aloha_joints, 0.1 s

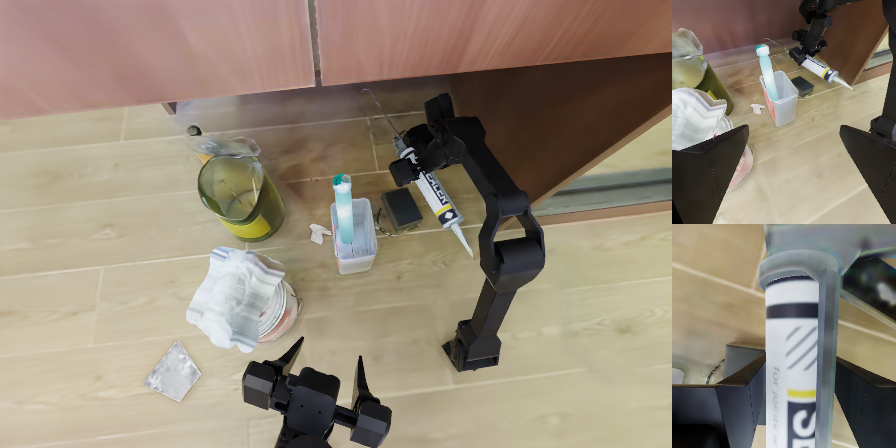R joints -20 119 100 -57 -4 -15, 437 -373 97, 25 -2 -97, -7 -100 0, 44. L joints -60 50 73 -59 -12 -9, 153 36 337, 57 -58 -58, -71 -70 0, 85. Camera 164 14 828, 31 -16 -94, -47 -88 -1
[-1.055, 0.880, 1.280, -1.035, -0.207, -0.153, 0.98, -0.345, 2.084, 1.751, -0.986, -0.069, -0.266, 0.52]

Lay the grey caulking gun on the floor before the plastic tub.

[-1.055, 0.880, 1.280, -1.035, -0.207, -0.153, 1.00, -0.324, 1.994, 1.667, -1.000, -0.049, -0.178, 0.00]
